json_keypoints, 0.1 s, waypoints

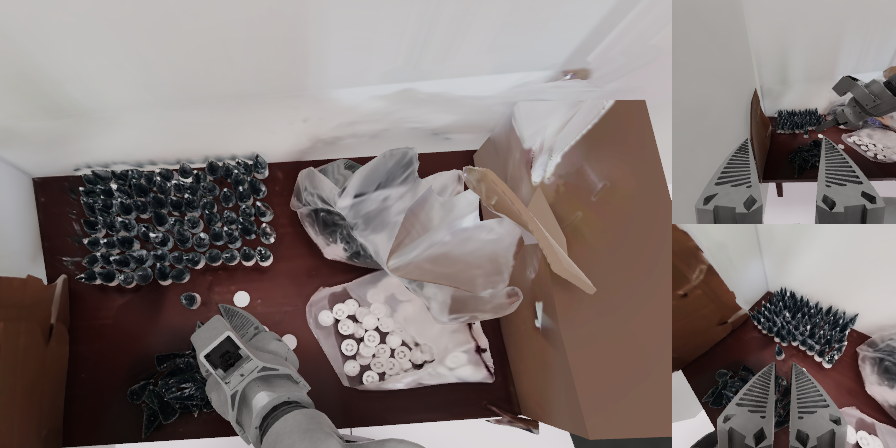R 543 135 83, 45 42 -79, 64 -77 -4, 27. L 333 274 214, 92 4 -38, 3 -100 -3, 119. Camera 513 3 842, 21 -4 -98, -3 -100 3
{"right": {"points": [489.2, 85.0, 177.7, 528.1, 152.8, 83.6, 557.9, 117.0, 81.7]}, "left": {"points": [222.4, 269.1, 259.4, 335.3, 204.2, 211.7, 331.1, 343.2, 215.4]}}

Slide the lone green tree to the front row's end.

{"right": {"points": [505.1, 115.8, 179.4, 540.8, 179.5, 81.5, 571.4, 145.4, 81.1]}, "left": {"points": [222.4, 269.1, 259.4, 335.3, 204.3, 211.7, 331.1, 343.2, 215.4]}}
